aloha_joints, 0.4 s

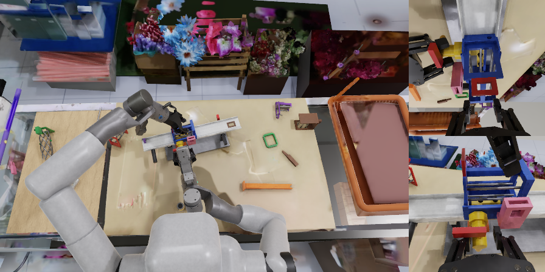R joints 27 15 -63 -121 61 36 -79, 437 41 92, 90 17 -39, 21 -98 5, 35. L joints -125 26 126 -77 97 -36 49, 502 27 181, 11 -48 -87, 97 23 0, 37. Camera 41 -40 1125, 40 -1 -92, -3 -100 -1
[-2.183, 0.461, 2.205, -1.343, 1.689, -0.634, 0.861, 0.51, 0.479, 0.260, -1.102, -2.111, 1.066, 0.627, -1.385, 0.48]

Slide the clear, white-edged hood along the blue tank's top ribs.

[-2.183, 0.461, 2.205, -1.343, 1.689, -0.634, 0.861, 0.51, 0.523, 0.401, -1.157, -2.158, 1.058, 0.521, -1.227, 0.50]
